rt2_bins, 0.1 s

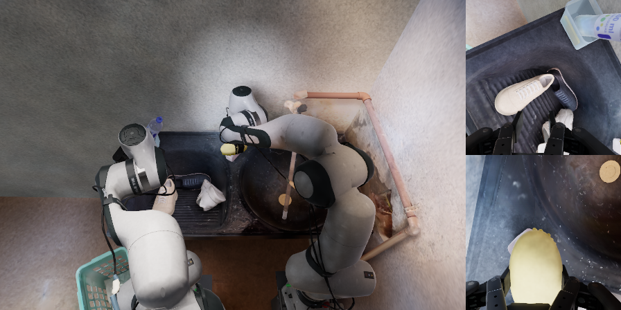R 591 0 61, 0 6 -100, -97 -24 -1, 65. L 392 314 209, 25 10 -96, 84 -52 16, 39. Camera -132 36 1102, 55 -2 -84, -5 -100 -1

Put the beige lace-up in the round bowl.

0 126 128 135 128 128 128 185 130 128 125 126 129 139 140
